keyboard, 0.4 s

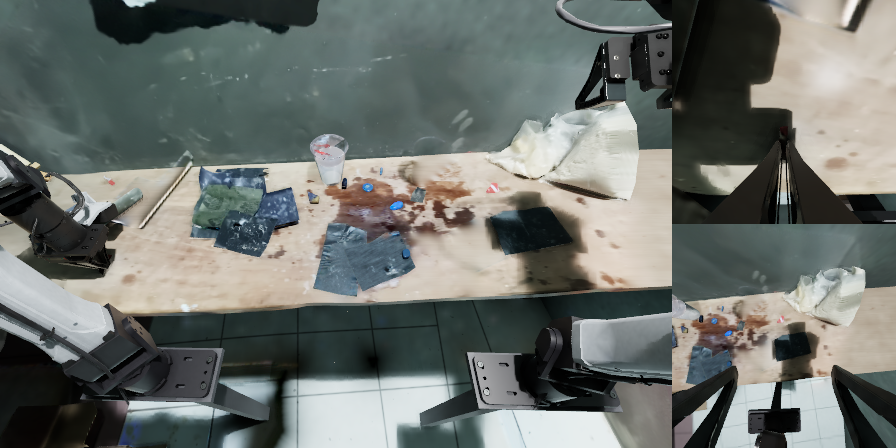R 358 239 356, 2 87 49, 100 0 -4, 98. L -495 545 304, 1 100 -1, 100 -1 0, 8. Camera 559, -3 81 58, 100 3 0

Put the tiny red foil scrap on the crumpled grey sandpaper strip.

L> x8
